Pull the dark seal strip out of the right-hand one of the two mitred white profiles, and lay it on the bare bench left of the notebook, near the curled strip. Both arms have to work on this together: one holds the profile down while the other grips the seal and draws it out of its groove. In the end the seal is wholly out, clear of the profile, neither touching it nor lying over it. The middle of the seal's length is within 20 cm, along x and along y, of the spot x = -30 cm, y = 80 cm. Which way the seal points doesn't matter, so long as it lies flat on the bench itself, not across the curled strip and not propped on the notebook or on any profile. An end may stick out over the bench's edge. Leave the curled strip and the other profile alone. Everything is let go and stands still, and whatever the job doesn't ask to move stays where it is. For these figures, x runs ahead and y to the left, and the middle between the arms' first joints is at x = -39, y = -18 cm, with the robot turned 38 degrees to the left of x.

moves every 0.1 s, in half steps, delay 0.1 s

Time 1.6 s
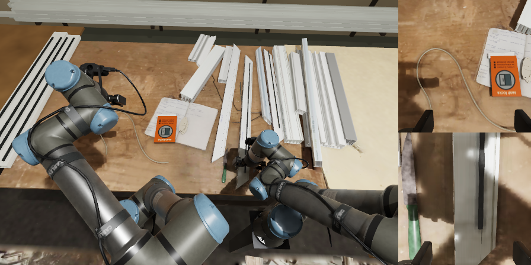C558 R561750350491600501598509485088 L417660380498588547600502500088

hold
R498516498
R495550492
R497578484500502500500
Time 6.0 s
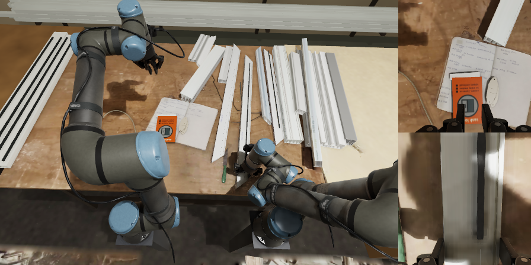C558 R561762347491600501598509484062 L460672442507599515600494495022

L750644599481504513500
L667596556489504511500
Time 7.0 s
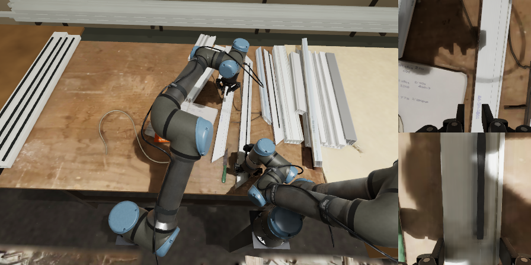C558 R561762347491600501598509484062 L541723453489599502599511489022

L691650427501506514500
L657632424501504512500
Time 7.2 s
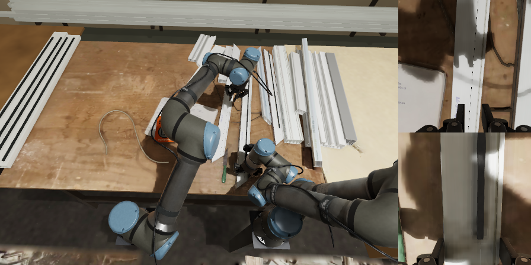C558 R561762347491600501598509484062 L560738447484599502598516487022

L623608433501504510500
L590580445501504508500
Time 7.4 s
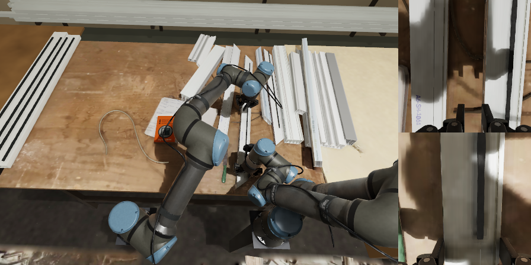C558 R561762347491600501598509484062 L572748440481598503597519486022

L554550466500502506500
L523522484
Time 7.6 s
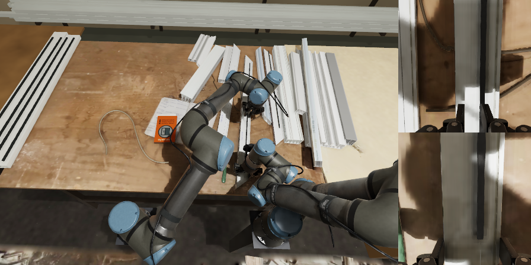C558 R561762347491600501598509484062 L578753436479598503597521485022

L506508496
hold
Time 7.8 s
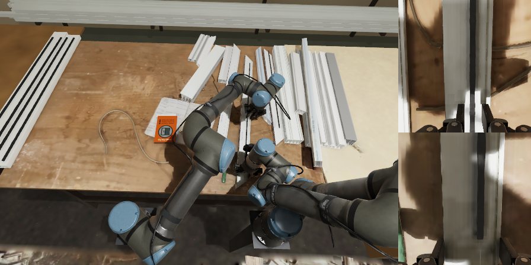C558 R561762347491600501598509484062 L578754436478598503596522485022

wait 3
L498506500
L498508500
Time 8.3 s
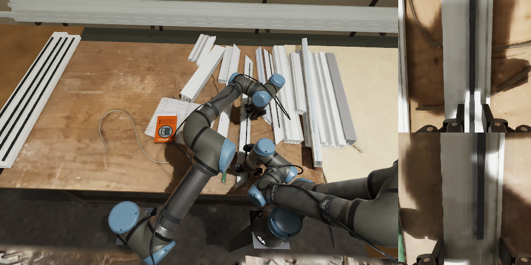C558 R561762347491600501598509484062 L579754436478598503596522485022

L496510500
L496506502
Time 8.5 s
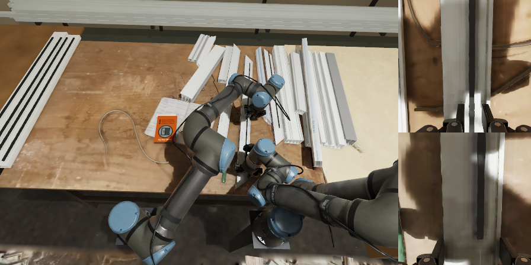C558 R561762347491600501598509484062 L578755436478598503596522485022

L496508502
L496504504
